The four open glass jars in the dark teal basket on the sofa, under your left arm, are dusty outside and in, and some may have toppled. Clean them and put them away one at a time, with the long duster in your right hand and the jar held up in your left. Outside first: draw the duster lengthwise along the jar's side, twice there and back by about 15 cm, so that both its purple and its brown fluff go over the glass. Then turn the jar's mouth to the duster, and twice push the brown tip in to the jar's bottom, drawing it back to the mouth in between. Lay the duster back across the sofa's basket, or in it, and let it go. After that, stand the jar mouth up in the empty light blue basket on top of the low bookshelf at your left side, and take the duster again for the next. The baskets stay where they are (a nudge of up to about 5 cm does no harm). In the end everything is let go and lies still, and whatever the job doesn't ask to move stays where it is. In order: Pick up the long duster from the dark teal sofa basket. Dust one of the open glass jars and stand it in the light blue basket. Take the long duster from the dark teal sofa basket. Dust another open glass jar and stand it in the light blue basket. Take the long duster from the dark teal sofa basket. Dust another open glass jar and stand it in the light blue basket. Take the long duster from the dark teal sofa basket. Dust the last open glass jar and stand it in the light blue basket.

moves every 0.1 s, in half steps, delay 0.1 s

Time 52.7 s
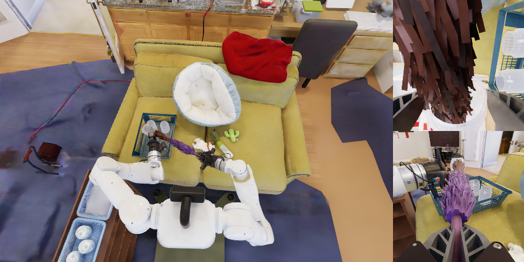C560 R498797378420537547550500586005e578785268 L429797423486500599500600500064e392738333

R578500455
R590502450
R590504450
R569504462
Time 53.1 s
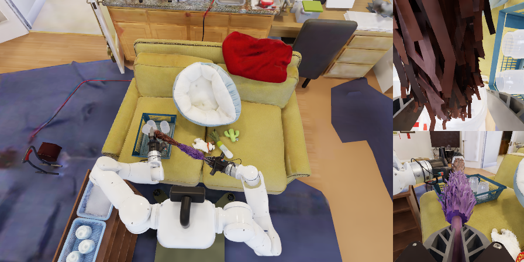C560 R513796369419536547550499587005e582780258 L430797423486500599500600500064e392738333

R550506473
R511504493
R487504509e493512513
R456500524e489522533
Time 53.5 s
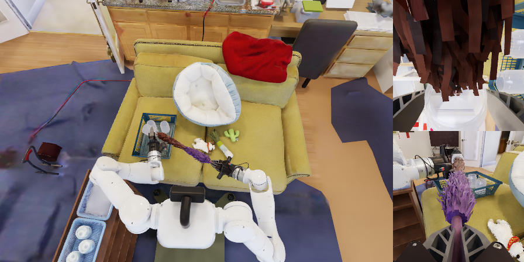C560 R520797366420537547551500586005e584777253 L430797423486500599500600500064e392738333

R439496536
R425494541
R422494543
R431494538
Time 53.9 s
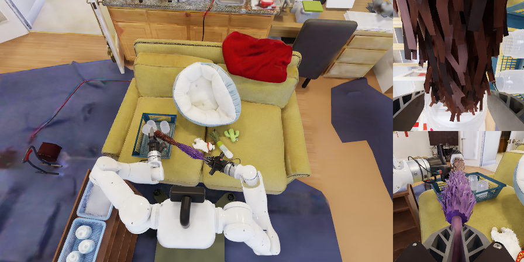C560 R508798373420537547551500586005e581782261 L430797423486500599500600500064e392738333

R443496533
R458498526
R470496519
R485498511
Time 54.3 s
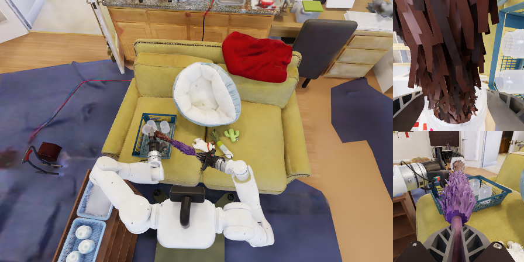C560 R498797378420537547550500586005e578786269 L429798423486501599500600500064e392738333

R495498507
L504500500
L504500500
L504498500
L504498500
L504498500
L504498500
R515498493 L506498499
R531498483 L506498499
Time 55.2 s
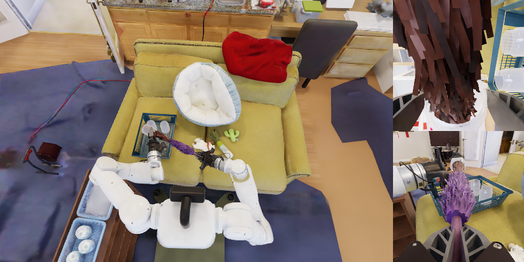C560 R497797379420537547550500586005e577786269 L429798423486501599500600499064e392738333

R563502464
R586502450 Le489514485
R609504440 Le486518481
R618506431 L492504499
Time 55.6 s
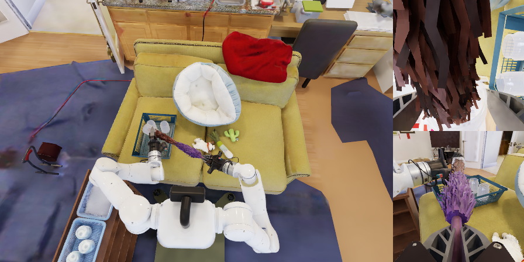C560 R510796371419536547550499587005e581782260 L430797423487500599500600500064e391739332

R590518448498496498496 L481500492497498494490
R557530467498492498496 L469494489497498488490
R527530483498488500496 L438484478495496472490
R511528493498488500496 L417480469493494463490e427468408
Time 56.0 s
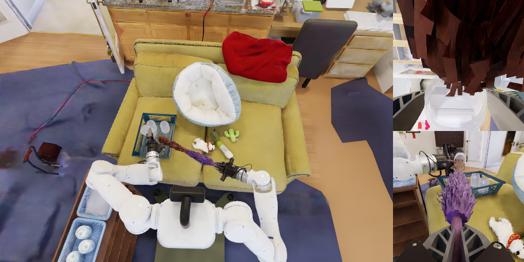C560 R525799362417536543546499589005e585776252 L426797421486504599508600497064e387737326

R473522517500490500496 L394474462490492455490e418460371
R443518533500492500496 L381470455487492449490
R429516541500492500496 L377468447489488449490
R430516543500492500496 L380464445491486447490
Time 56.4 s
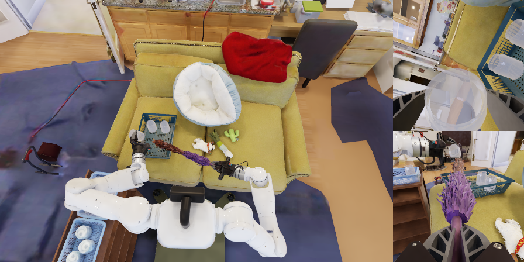C560 R519804366415536538540500591005e586778259 L406794413486518597542590489064e373730301

R430514543500490500496 L391474432491484447490
R428514543500490500496 L395474423493480450490
R409520555502490500496 L407488406493476450490
R391524564502488500496 L416492395494472452490
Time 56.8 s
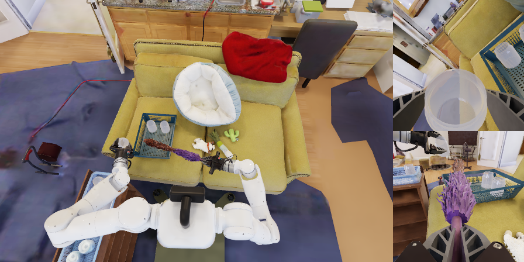C560 R504808375413537533535500594005e582783273 L386791398485532594574567490064e372724268

R384532567500488502496 L431504384492470457490e548458385
R386538567500488502496 L440510377492468461490e555450399
R410552544500492500496 L450520372490468461490
R432560528 L452520370492466461490
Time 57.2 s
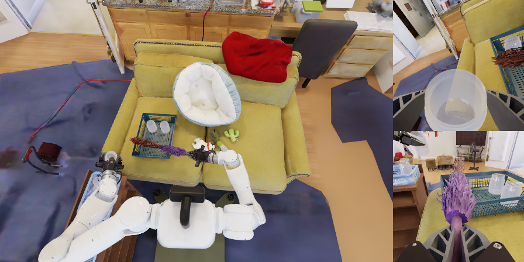C560 R482816387410536526528499596005e570788291 L373793375477543587592539505064e382717245

R467556511 L452516372493466463490
R486540501 L452518372493468463490
R500520502 L453512386493470467490e572446455
R500508500 L454512396493472470490e562450470
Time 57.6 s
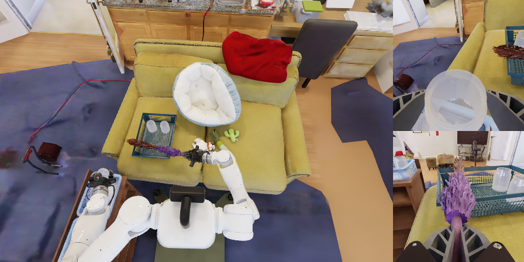C560 R475825390410536526527499596005e565790295 L364797349473555579596512525064e397708229

R502504500 L467508423494482480490
R502504500 L473506444497486486490
L486502475499494492490
L493502491
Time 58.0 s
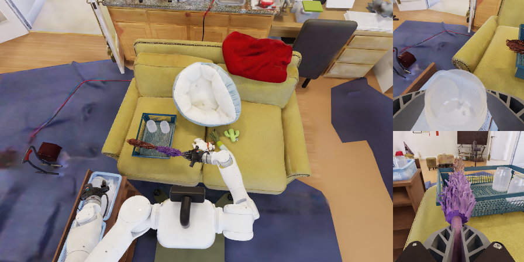C560 R475825390410536525527499596005e564790295 L359798336472561574593500536064e405702225

L498500498
hold
hold
R500502500500500500533 L498518498
R500502500500500500533 L496534498
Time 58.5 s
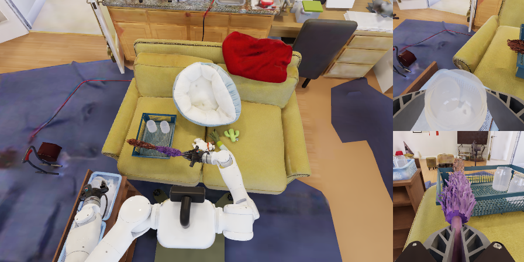C560 R475825390410536525527499596010e564790295 L359799335472562574593500536064e405703225

R500498500500500500523 L498564500
R498498500500500500505 L498584500
R512488497 L502594500
R523478492 L502592502
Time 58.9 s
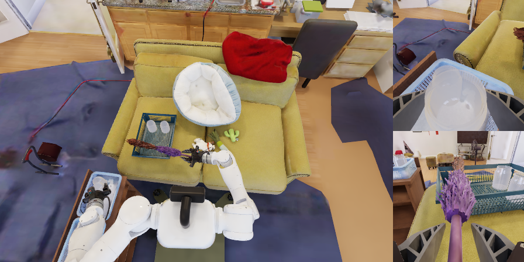C560 R475826390410536525527499596037e565790295 L358812335472562573593500536064e398709228

R547462488 L502574502
R561452482 L502554502
R555458487 L500530502
R539468488 L500516502
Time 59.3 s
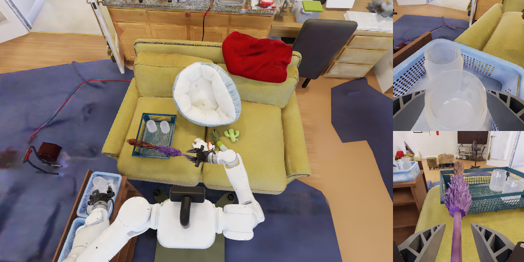C560 R485818387410536525527499596037e571788292 L358825335472562573593499536064e392718231

R517484492 L498508502
R506494497 L498506502
hold
hold
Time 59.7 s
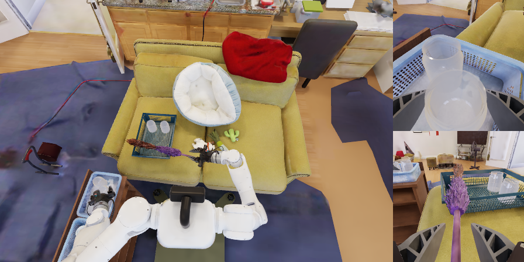C560 R488816386410537526527499596037e573787290 L358827335472562573593499536064e391719232

hold
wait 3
R484508503 L500500500500498500514
R471516509 L500500500500500500513
R445530513500502498500 L504488500500500500510
